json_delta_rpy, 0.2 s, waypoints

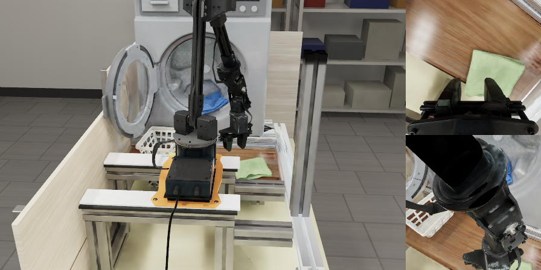R 174 -88 77, 3 -1 -100, 54 -84 2, 34. Camera -897 -102 580, 91 9 -40, 9 -100 0

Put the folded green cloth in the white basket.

{"arm": {"position": {"x": -2.2, "y": 1.8, "z": -10.4}, "rotation": {"roll": 0.3, "pitch": -0.3, "yaw": -5.8}, "grip": 0.63}}
